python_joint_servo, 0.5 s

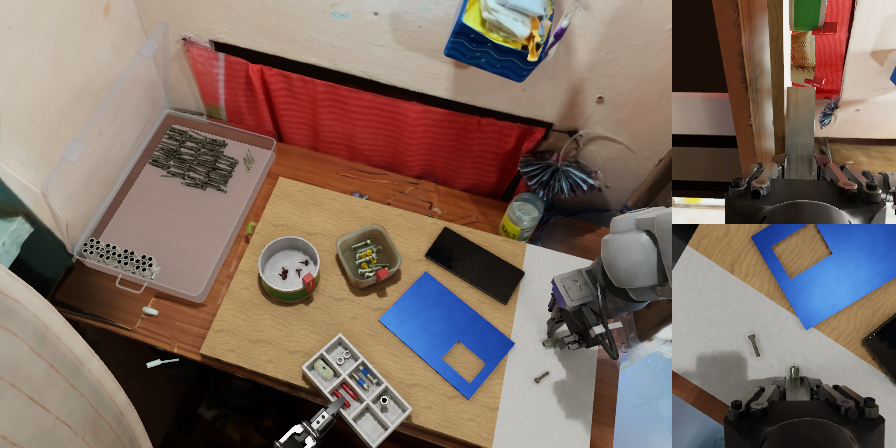R joints -86 -69 5 122 60 7 -27, 305 -381 52, 0 0 -100, 100 2 0, 23. L joints 25 -28 70 -115 -128 -12 33, 299 -27 48, 49 -87 0, 1 0 100, 30. Camera 123 27 896, 49 -14 -86, -27 -96 0
right.servo_j([-1.504, -1.205, 0.088, 2.130, 1.045, 0.124, -0.467])
right.gripper.move(0.023)
left.servo_j([0.428, -0.489, 1.218, -2.011, -2.242, -0.206, 0.575])
left.gripper.move(0.030)

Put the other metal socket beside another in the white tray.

right.servo_j([-1.525, -1.198, 0.096, 2.123, 1.067, 0.112, -0.468])
right.gripper.move(0.021)
left.gripper.move(0.000)
